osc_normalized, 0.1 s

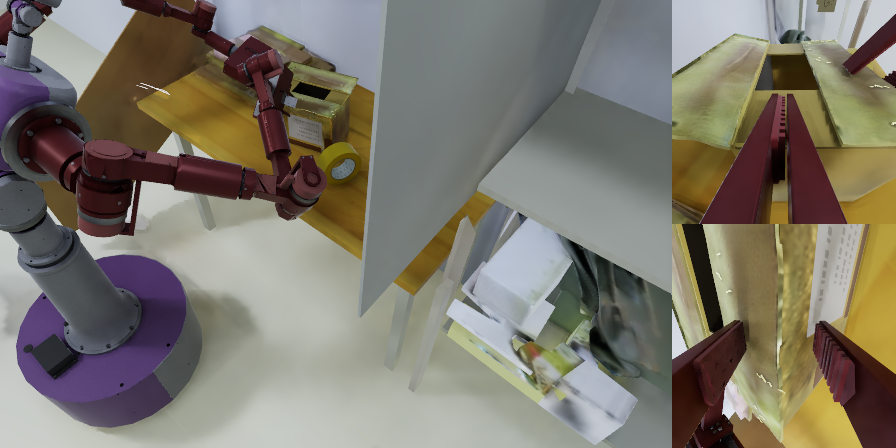R 738 -222 155, 62 19 -76, -73 -23 -65, 46. L 809 -118 169, 28 -91 -31, -96 -29 -2, 0. Base. Camera -80 -1123 1062, 48 42 -77, 66 -76 0

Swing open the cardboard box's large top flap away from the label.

[-0.016, 0.004, 0.009, -0.002, 0.006, 0.005, 0.01, 0.001, -0.001, -0.005, 0.000, 0.000, 0.000, 1.00, 0.000, 0.000, 0.000]
